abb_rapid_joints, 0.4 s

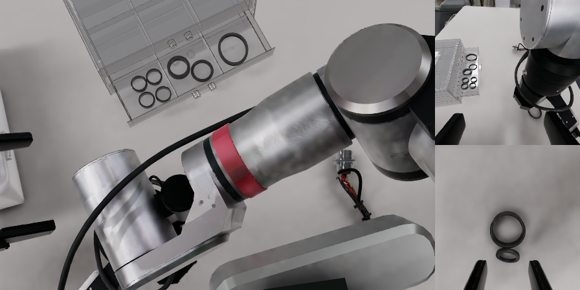R joints -89 -12 92 -85 117 -71 68, 219 78 37, 0 0 -100, 85 53 0, 45. L joints -20 41 10 -103 -80 -88 -17, 297 181 205, 1 -86 -52, -100 -4 4, 88. Camera 138 19 848, 22 -6 -97, -27 -96 0
T_ROB_R: MoveAbsJ [-88.9,-12.2,92.1,-84.6,117.0,-71.3,68.5], vmax, fine, tool0;
T_ROB_R: g_MoveTo 45.3;
T_ROB_L: MoveAbsJ [-19.7,41.3,10.1,-102.5,-79.5,-87.9,-17.0], vmax, fine, tool0;
T_ROB_L: g_MoveTo 87.8;

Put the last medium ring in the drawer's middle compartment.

T_ROB_R: MoveAbsJ [-88.3,-11.4,92.8,-83.0,117.3,-70.4,67.9], vmax, fine, tool0;
T_ROB_R: g_MoveTo 46.1;
